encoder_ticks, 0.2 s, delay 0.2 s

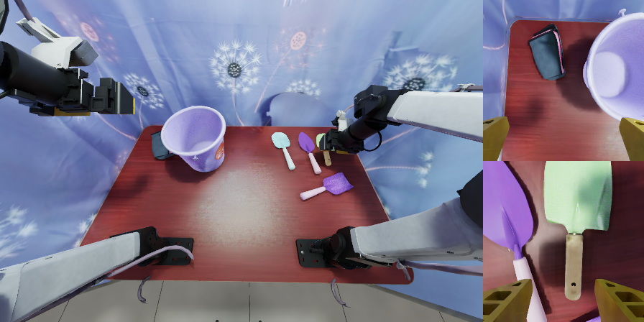R joints -13 96 65 -46 -1 -3, 336 -335 67, 23 -3 -97, -17 -98 -1, 51. L joints 14 76 97 -84 6 10, 271 307 302, 47 1 -88, 3 -100 1, 94. Camera 26 5 496, 51 1 -86, 1 -100 -1
1896,3143,2788,1529,2039,2014,51,2205,2916,3157,1093,2119,2167,94

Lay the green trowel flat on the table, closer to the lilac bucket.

1890,3158,2784,1542,2043,2024,50,2205,2916,3156,1093,2119,2167,94
